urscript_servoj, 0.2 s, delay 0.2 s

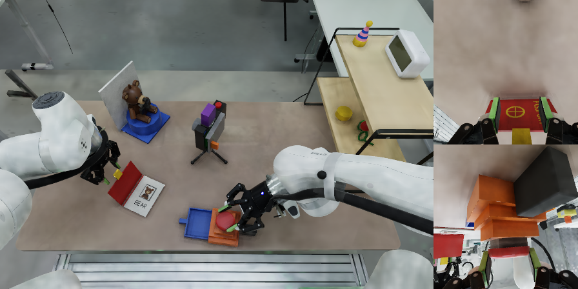R joints 70 -19 -34 -158 70 134 50, 236 -39 89, -31 76 -57, -93 -37 0, 55. L joints 26 -25 -32 -150 -24 125 -55, 388 329 82, -5 -9 -99, 91 -42 0, 55. Camera -2 3 879, 53 -2 -85, 0 -100 2
servoj([1.2240, -0.3305, -0.5905, -2.7589, 1.2216, 2.3371, 0.8700]) # right
rq_move(92) # right
servoj([0.4501, -0.4437, -0.5643, -2.6113, -0.4152, 2.1823, -0.9583]) # left
rq_move(92) # left

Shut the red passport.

rq_move(209) # right
servoj([0.4272, -0.4662, -0.5726, -2.6218, -0.4273, 2.1816, -0.9792]) # left
